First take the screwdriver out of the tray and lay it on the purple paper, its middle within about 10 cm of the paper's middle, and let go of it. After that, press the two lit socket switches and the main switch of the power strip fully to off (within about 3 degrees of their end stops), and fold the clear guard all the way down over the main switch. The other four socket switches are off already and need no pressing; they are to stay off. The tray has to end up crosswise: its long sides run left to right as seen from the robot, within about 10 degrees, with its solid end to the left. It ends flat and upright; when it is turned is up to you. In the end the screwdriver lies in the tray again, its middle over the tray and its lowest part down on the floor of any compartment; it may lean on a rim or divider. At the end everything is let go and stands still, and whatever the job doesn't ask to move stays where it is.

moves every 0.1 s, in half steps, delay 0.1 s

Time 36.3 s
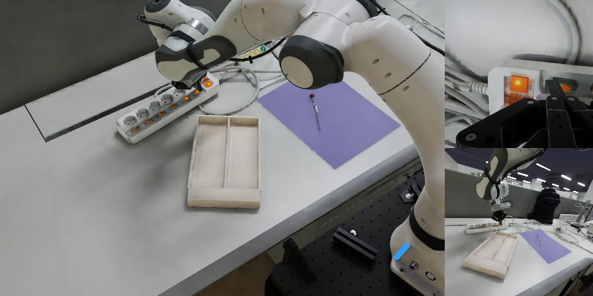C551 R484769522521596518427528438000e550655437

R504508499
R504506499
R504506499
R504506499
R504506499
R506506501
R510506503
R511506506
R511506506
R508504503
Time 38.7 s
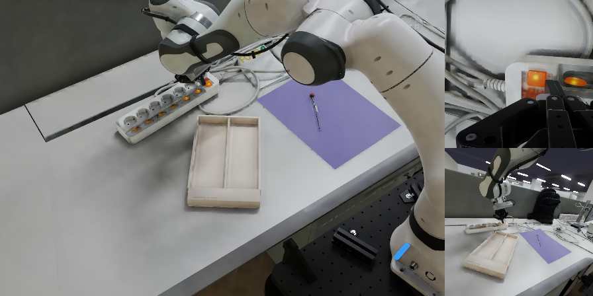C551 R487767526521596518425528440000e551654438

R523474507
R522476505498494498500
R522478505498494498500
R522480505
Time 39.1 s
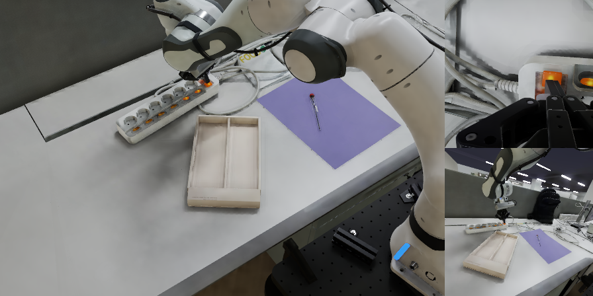C551 R489767529521596518425528440000e552654439

R520480505
R516480500
R512480498
R509480495
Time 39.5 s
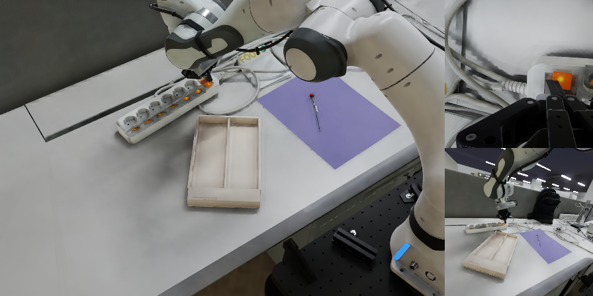C551 R491767530521596518425528440000e553654440

R507480493
R507480493
R507480493
R507480493
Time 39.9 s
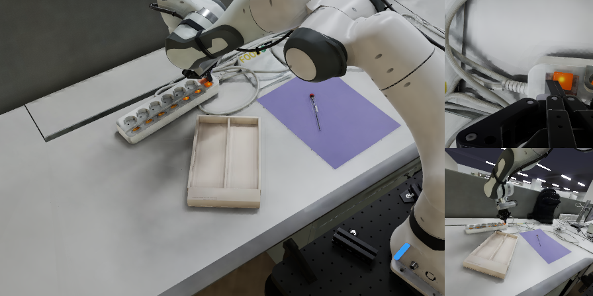C551 R491767530521596517426528439000e553654440

R507482493
R507486495
R505492495
R503498496
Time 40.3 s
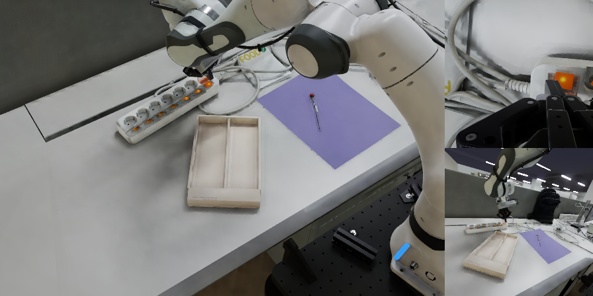C551 R492764530521596517427527438000e553652440

hold
R498504500
R496504501
R497502504
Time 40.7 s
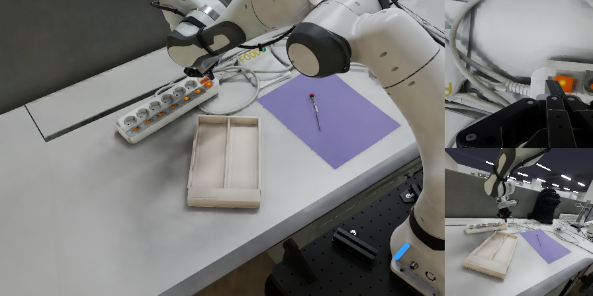C551 R492764529522596518427528438000e553651439

R497502504
R497502504
R497502504
R495502503
R495502503
R497508504
R497514504
R497514504
R498518502
R498522502
R498526502
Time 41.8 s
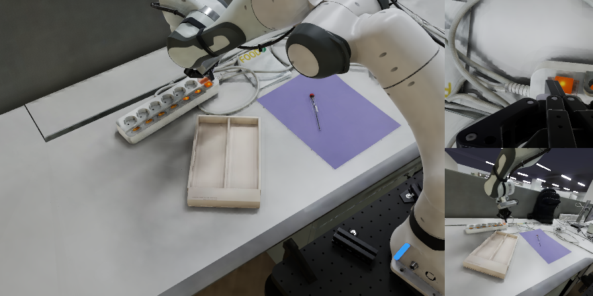C551 R492765529522596518427528437000e553651439

R498528502
R497524504
R497518504
R497512504
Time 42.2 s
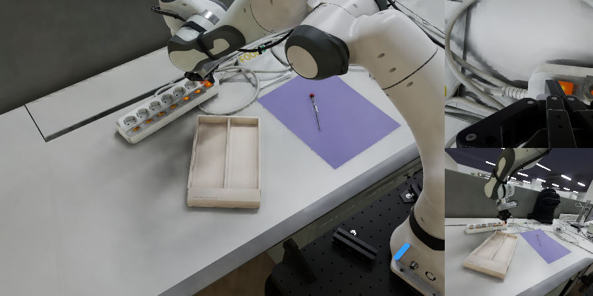C551 R492767529522596518427528437000e553652439

R497508506
R497506504
R497506504
R497508504
R497506504
R497506504
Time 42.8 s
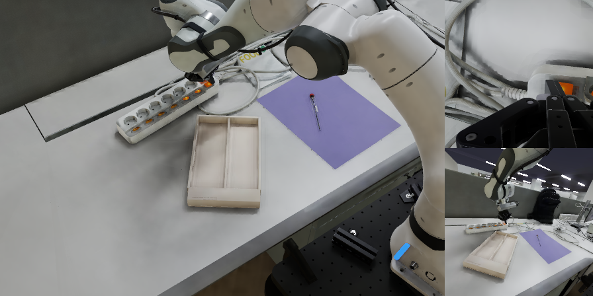C551 R492768529522596518427528437000e553652439

R497506504
R497506504
R497506504
R498506502
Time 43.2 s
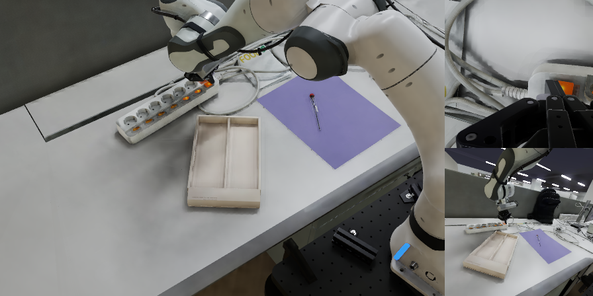C551 R492768529521596518427528438000e553653439

R498504500
R498504498
R501504496
R501504496
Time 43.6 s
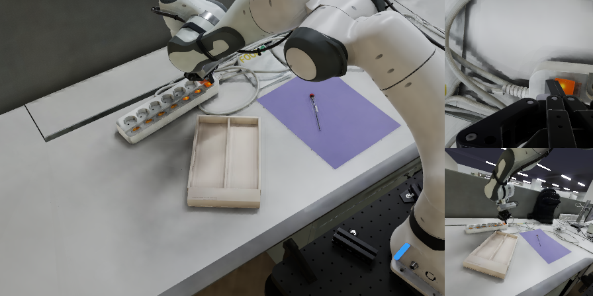C551 R492768530521596518427528438000e553653440

R501504496
R501504496
R501504496
R501504496
R501496494
R503486494
R503476492
R503468492
R503458492
R503448492
R505444495
R507444495
R499444492499500510500
R493446491500498518500
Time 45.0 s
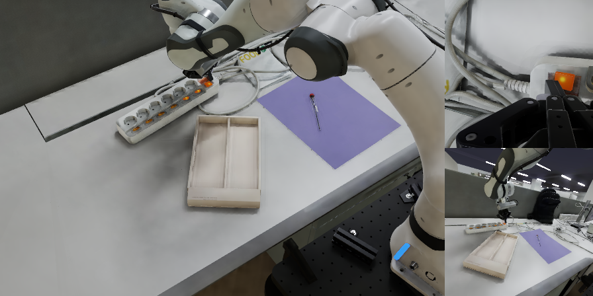C551 R491766531521596519426528438000e553653440

R483446490502496533500
R482448483500496540500
R491450481499496536500
R495448477498494532500
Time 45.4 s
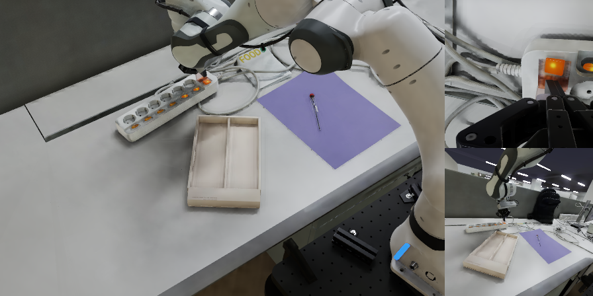C551 R486764533508597522423520439000e555649440

R495446475498492528500
R493448475500492528500
R495450475500492526500
R504458474498494518500
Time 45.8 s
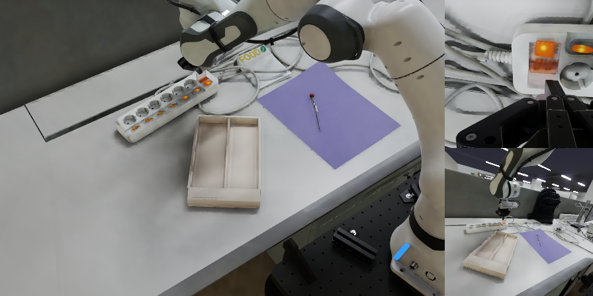C551 R483761533493597524422510438000e559645441

R506460475498494518500
R503458476499494520500
R505458476500492516500
R511460475499494510500
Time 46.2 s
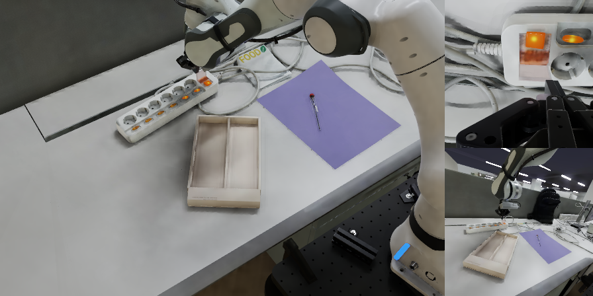C551 R480760533484596524422503438000e561643442

R516460474497494506500
R515460476497494504500
R515462476497494504500
R515462478497494504500
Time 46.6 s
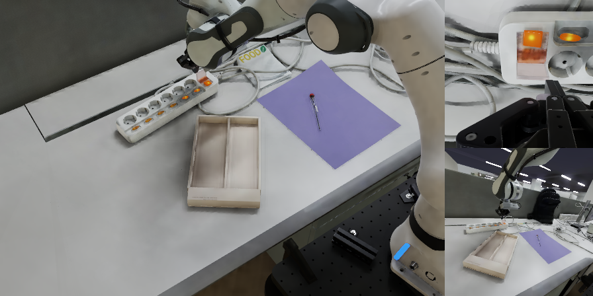C551 R480760533482595524422501437000e562641442

R517466478
R519476480
R517488482
R512500486
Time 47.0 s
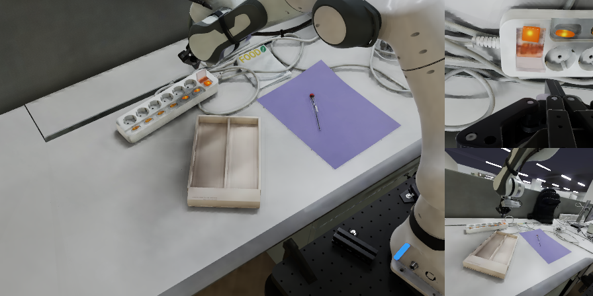C551 R481755531479595524424500435000e564638441

R505508491
R500510498
R497508504
R495504507
